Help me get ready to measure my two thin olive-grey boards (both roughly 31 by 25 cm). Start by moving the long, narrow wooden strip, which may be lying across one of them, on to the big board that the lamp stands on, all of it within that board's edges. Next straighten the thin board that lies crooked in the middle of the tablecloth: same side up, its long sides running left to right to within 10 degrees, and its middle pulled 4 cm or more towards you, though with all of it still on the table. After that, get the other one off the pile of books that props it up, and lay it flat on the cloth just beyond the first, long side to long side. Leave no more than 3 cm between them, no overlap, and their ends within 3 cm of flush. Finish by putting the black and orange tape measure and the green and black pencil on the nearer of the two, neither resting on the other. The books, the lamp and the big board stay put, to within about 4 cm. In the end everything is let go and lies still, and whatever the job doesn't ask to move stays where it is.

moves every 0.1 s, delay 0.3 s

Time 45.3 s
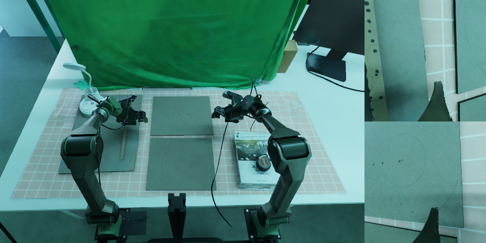C556 R547703393464587532592539499069 L451708389539589525592461496057

R532500471496498491500 L462500480500503510500
R532500470496498491506 L461500479499504510500
R533500467496498491506 L459501477499504511500
R536498462496498490500 L455501472499505512500
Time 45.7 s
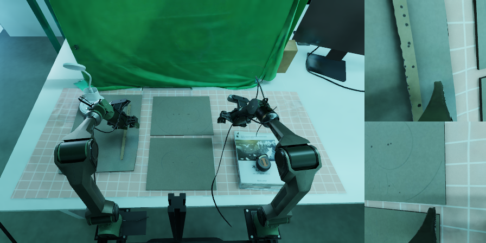C556 R553701385469590531595533501074 L443708383534591522594467490057

R531500470497499492500 L462501478500503510500
R531500469497499491506 L461501478499504510500
R532500466496499491506 L459501476499505511500
R535498461496498490500 L455501471499506512500
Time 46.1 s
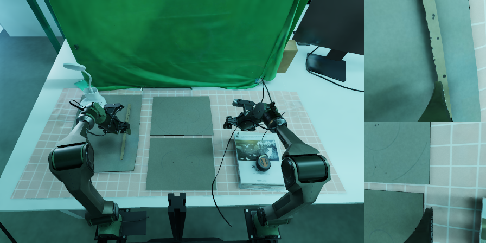C556 R561697376476592529597524505079 L433708374527595518596476484057

R530501469496499491500 L462501477499504510500
R530502468496499491505 L463501477499504511500
R531503465496499491505 L460501474499504511500
R535502460495498490500 L456501470498505513500
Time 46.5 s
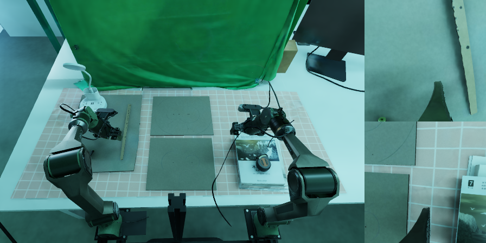C556 R567695367482594529598517509085 L423708367520597515596483477057

R529503468495499492500 L463501476499504510500
R529505467495499491506 L463502476499504510495
R530506465496499491506 L462502474499505511495
R531507463496499490500 L460502472498505511500
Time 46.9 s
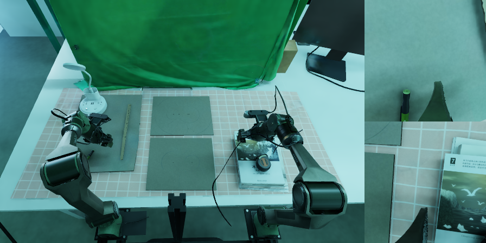C556 R574693359488595527599509512089 L414708359513598512595491471057

R528507467496499491500 L463501476499504511500
R525507472496500493505 L467501480499503510500
R522508475496500494505 L471501483500502509500
R519508477496501495500 L474501486500502508500
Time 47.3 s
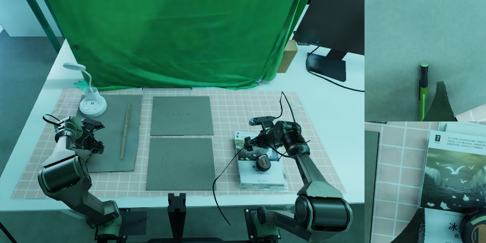C556 R580692350495596527599501516095 L406708352506599509593497464052

R517508480496501495500 L476501489501501507500
R516507482496501496500 L478500491501500507500
R515507483496501496500 L479500492501500507500
R514507483496502497500 L480500492501500507500
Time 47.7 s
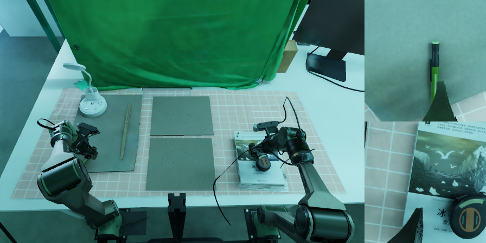C556 R584693345499596527598496518099 L400709347502600507592501460052

R514508483496502497500 L480500492501500506500
R514508484496502497500 L480500492501500506500
R512507486496502497500 L483500494502499506500
R510507488496502498500 L485500496502499505500
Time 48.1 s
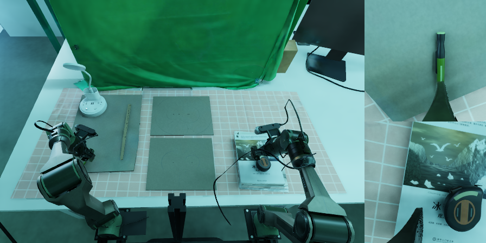C556 R586693342501596526598494519099 L398709345500600507591503458052

R509507489496502498500 L487500497502499505500
R509507490496502498500 L487500498501499505500
R508507490496503498500 L488500498501498505500
R508507490496503499500 L488499498501498504500
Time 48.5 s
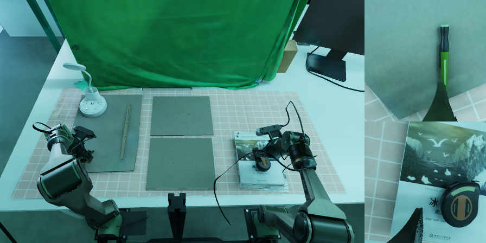C556 R588693341502596526598493520099 L396709343499600507590504457052

R507505492497502499500 L490499498501498503500
R504503495 L494499499
R502501498 L497500500
hold
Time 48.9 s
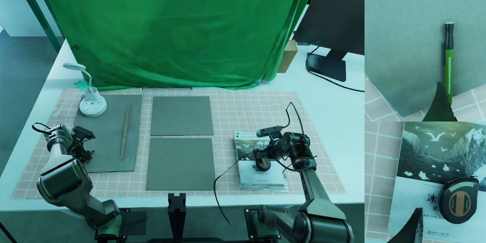C556 R589694340503597524598492519099 L394709343496600507590507457052

hold
hold
hold
R501510500493497501500 L499509502497500498500
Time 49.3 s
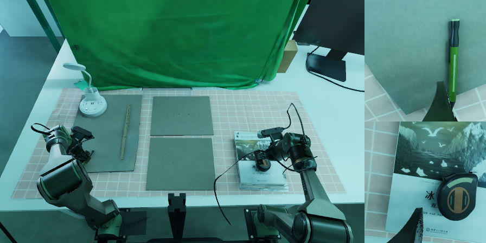C556 R590694339504597523598492518099 L393709343495600508590508458052

R503519500485494502500 L498518504494501496500
R503526501480492502500 L497527506492502495500
R503526502479492503500 L496530508492502495500
R502518502485494502500 L497522507494502496500
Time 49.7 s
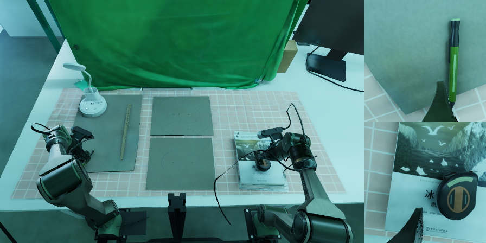C556 R590695338503598520598493520099 L393710343496600507591507458052

R502517502492496501500 L497515506497502498500
R501517502497498500500 L498510504
R501518503 L499509504
R501517503 L499509503
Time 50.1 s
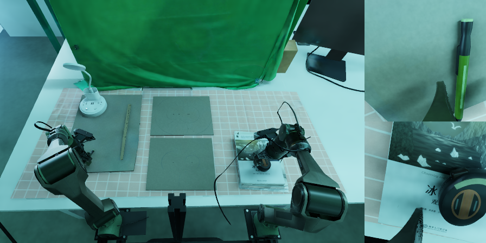C556 R591703339500600501596499528099 L392718344501600499591499458052

R501514504 L500508501
R500512503 L501509500
R500512503 L502510499
R500513503 L502511499
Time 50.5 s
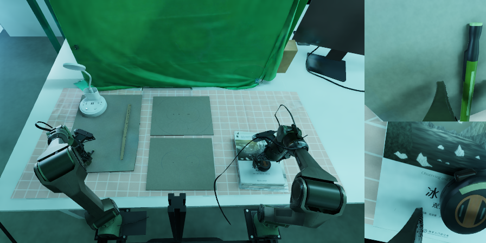C556 R591708338500600498596501529099 L391720345501600500591499458052

R500513503 L502511499
R500510503 L502509500
R500507502500500500483 L502507500499501499480
R500505502500500500483 L502506499499501499480
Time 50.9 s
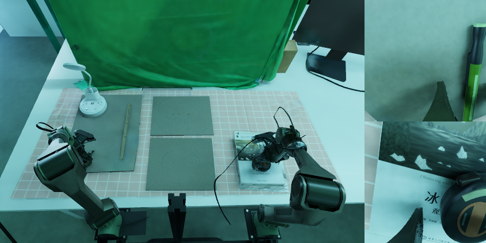C556 R591711338500600498596501529099 L391722345500600500591499458052

R500504502500500500491 L502505499499501499490
R500504502 L502505499
R500504502 L502504499
R500503502 L502504499
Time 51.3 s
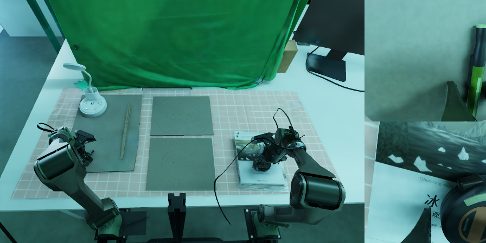C556 R591712338500600498596501529083 L391723345500600500591500458033

R500501501500500500460 L501503499499501499468
R500500501500500500460 L501503499499501499468
R499500500500500500460 L500502500499501500482
R500500501500500500460 L499501501500500500492
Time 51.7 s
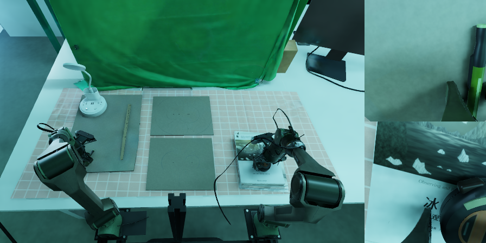C556 R591713338500600498596501529075 L392723345501600499591499458026

R500500501500500500460 L499501501500500500492
R500500500500500500460 L499501501500500500492
hold
hold
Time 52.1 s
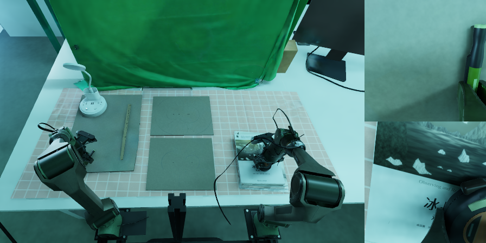C556 R591713338500600498596501529059 L392723344501600498590498457009

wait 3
R498489501506500499490 L503486502505499503492
R495478502512500498490 L507471502509499506492
R490474503514500498490 L520468501509498506492
R486474504514500498490 L532469502508497504492
R484479503511500499490 L537477501506496501492
R477486503507500500490 L541484499503495499492
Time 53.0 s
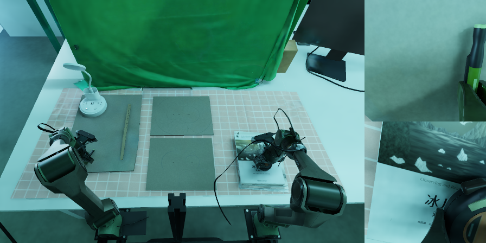C556 R590710338501600503596498529059 L394720344499600502590502457009

R470492503504500501490 L543489498502495499492
R464495503 L546492497501495498492
R474495503501501501490 L532493496501496499492
R474496503 L532493496501496499492
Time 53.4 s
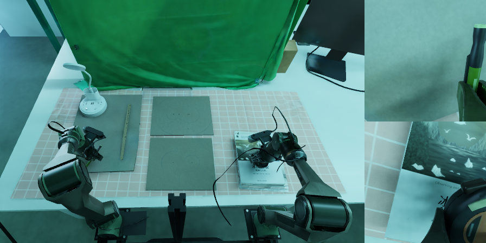C556 R584705339502599512595494529059 L405714346497600508591506459009

R470497505500501502490 L536493496501495498492
R463499505 L543493496501495498492
R473498504 L531493496501496498492
R472498504500501502490 L531493496500496498492
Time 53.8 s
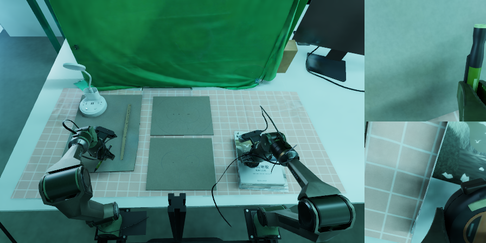C556 R575705339501599513595495530059 L417714346498600508593505462009

R468498505 L535493496500496498492
R462499506500500502490 L543493496500495498492
R472498506 L531493496501495499492
R472498506501501502490 L530494495501495499492
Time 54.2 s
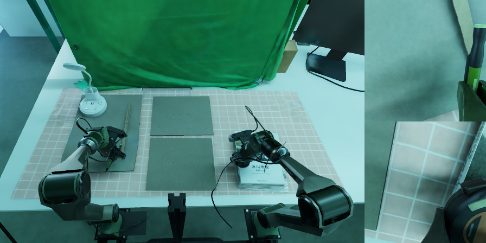C556 R565706340500599510596497529059 L428714346500600508594503465009

R467498506501501503490 L534494496501496498492
R460499507501500503490 L541494496501495497492
R470498506501500503490 L530495497500496498492
R470498506501501503490 L531495499500496498492
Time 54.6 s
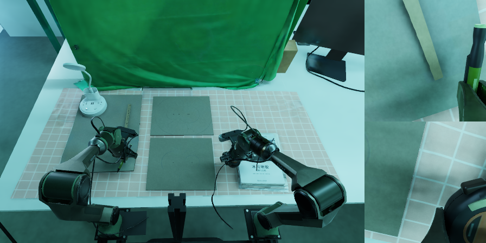C556 R557707340500600509596498530059 L439714346501600508595502468009

R466498505500501503490 L535494501501496498492
R459498505500501504490 L542494501501495498492
R469497504500501503490 L530494501501496498492
R469499504500501503490 L531494501501496498492
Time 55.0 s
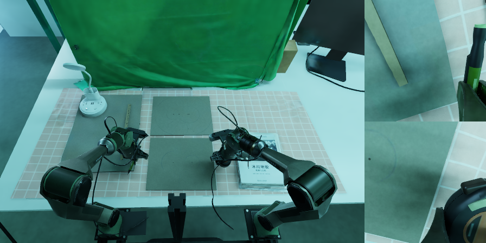C556 R546708341499600508595499530059 L451714345503600507596499471009

R465501504500501504490 L535495501501496497492
R461502504500501504490 L542495502502495497492
R469500503500501504490 L532494502502495497492
R475504503498501502490 L526500502500496499492
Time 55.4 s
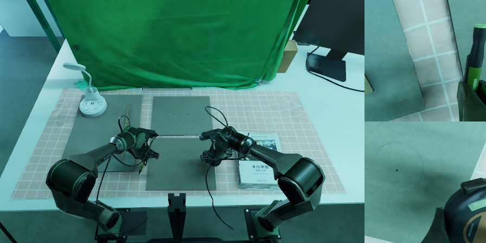C556 R537709342498600507595500530059 L461714345504600507596498473009

R480508502497501500490 L521505503498497500492
R483510501497501499490 L520508502498497501492
R486509500497501498490 L517506502498498501492
R490504500 L513502502
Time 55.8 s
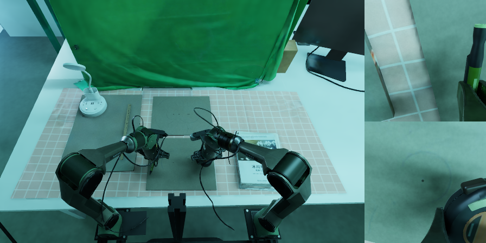C556 R528712343497600506595501530059 L472715345505600506597497477009

R493503500498500499490 L508501503500499500492
R496503500 L505501502499499501492
R497503499498500500490 L504501502
R497503499498500500490 L503501502499499501492
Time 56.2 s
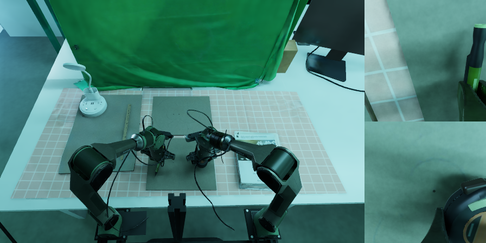C556 R523717344499600502596500529059 L477720345502600501598498479009

R497503499498501499490 L502501501
R497503500 L502501502499499501492
R497502500498500499490 L502501502
R496500500 L502498502
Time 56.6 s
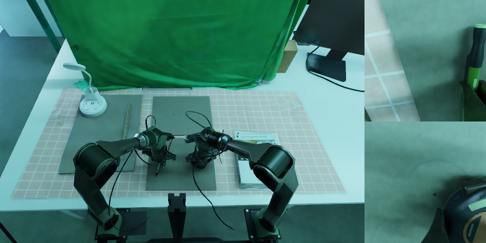C556 R523720343502600500596498529059 L477723345500600499598500479009

R496498500 L501497501
R497498499 L501497501
R497498499 L501497501
R497498500 L501497501
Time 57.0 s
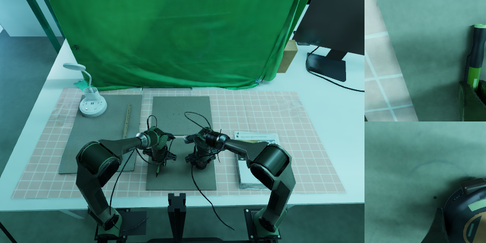C556 R523721343503600498596497529059 L478724345499600498598500479009

R497498500 L501497501
R498498500 L501497501
R498498500 L501498501
R498498500 L500498500
R498498500 L500498500
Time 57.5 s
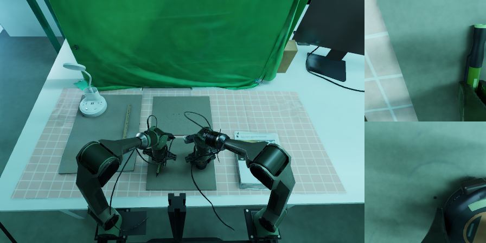C556 R523721343504600498596497529059 L478724345499600498598500480009

R499499500 L500498500
L501498500
L501498500
hold
